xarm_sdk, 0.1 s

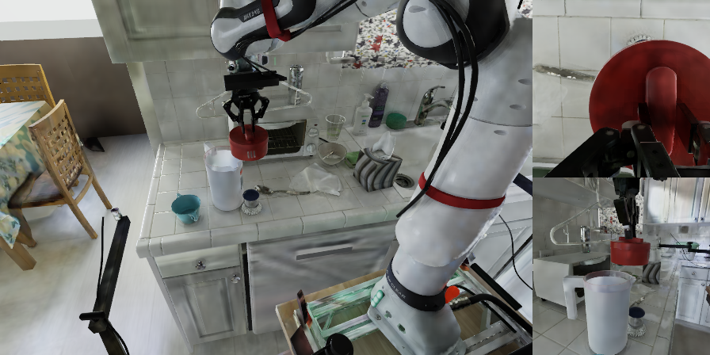R 503 237 511, -10 -1 -99, 12 99 -3, 22. Camera -216 437 925, 73 -26 -63, -34 -94 0
arm.set_servo_cartesian([502.9, 236.6, 511.3, -178.5, -5.8, 172.9])
arm.set_gripper_position(226)

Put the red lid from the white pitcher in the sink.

arm.set_servo_cartesian([493.9, 201.8, 515.4, -179.5, -5.6, 169.6])
arm.set_gripper_position(3)
